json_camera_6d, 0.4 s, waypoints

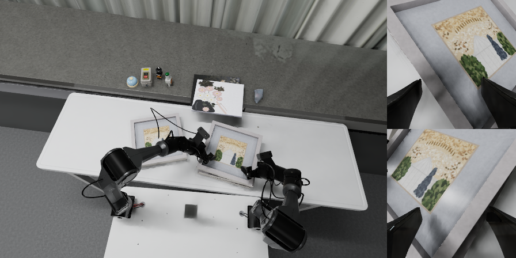R 263 171 947, -42 -10 90, 90 -13 41, 86. L 66 104 978, 59 18 79, 56 60 -56, 85. Camera 1001, 2 -46 -89
{"right": {"position": [0.263, 0.171, 0.947], "rotation": [-0.082, -0.986, -0.144, 0.904, -0.134, 0.405], "gripper": 0.086}, "left": {"position": [0.066, 0.104, 0.978], "rotation": [0.579, -0.776, -0.251, 0.565, 0.604, -0.563], "gripper": 0.085}}

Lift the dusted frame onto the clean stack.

{"right": {"position": [0.246, 0.168, 0.930], "rotation": [-0.104, -0.980, -0.172, 0.864, -0.175, 0.473], "gripper": 0.085}, "left": {"position": [0.083, 0.112, 0.949], "rotation": [0.606, -0.738, -0.296, 0.493, 0.641, -0.589], "gripper": 0.085}}
